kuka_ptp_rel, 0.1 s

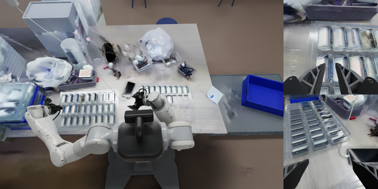R joints -87 -76 65 -128 -29 59 68, 323 62 170, 27 71 -65, 93 -36 0, 80. L joints 109 -37 -137 -77 -1 51 -68, 317 619 132, 54 -7 -84, 1 -100 9, 19. Camera -164 -14 1232, 46 0 -89, -3 -100 -2

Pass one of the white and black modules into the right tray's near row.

R: PTP_REL {A1 -0.43, A2 -1.28, A3 0.30, A4 0.26, A5 -2.63, A6 -0.71, A7 1.71}
L: GRIP(18.8)
